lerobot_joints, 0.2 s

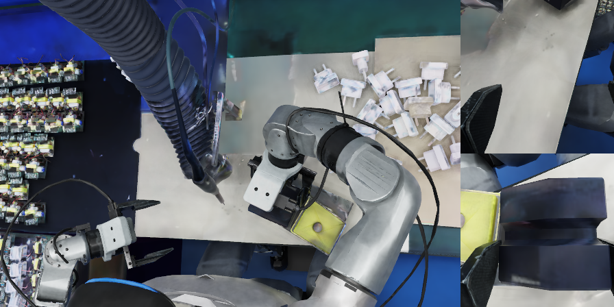R joints -79 -38 96 16 24 -29 70, 180 -42 61, -54 22 -81, 39 92 -1, 74. L joints 46 53 25 -31 -21 -1 -66, 114 171 85, 27 -74 -62, -94 -34 0, 82. Camera 153 -200 860, 12 30 -95, 4 -95 -29
{"right_j1.pos": -79.3, "right_j2.pos": -38.2, "right_j3.pos": 96.2, "right_j4.pos": 15.9, "right_j5.pos": 23.9, "right_j6.pos": -29.3, "right_j7.pos": 70.2, "right_grip.pos": 90, "left_j1.pos": 46.3, "left_j2.pos": 52.7, "left_j3.pos": 25.5, "left_j4.pos": -30.7, "left_j5.pos": -21.3, "left_j6.pos": -0.8, "left_j7.pos": -65.7, "left_grip.pos": 99}

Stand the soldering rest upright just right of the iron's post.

{"right_j1.pos": -78.4, "right_j2.pos": -39.5, "right_j3.pos": 94.8, "right_j4.pos": 20.3, "right_j5.pos": 28.1, "right_j6.pos": -24.5, "right_j7.pos": 68.0, "right_grip.pos": 74, "left_j1.pos": 46.3, "left_j2.pos": 52.7, "left_j3.pos": 25.5, "left_j4.pos": -30.7, "left_j5.pos": -21.3, "left_j6.pos": -0.8, "left_j7.pos": -65.7, "left_grip.pos": 100}
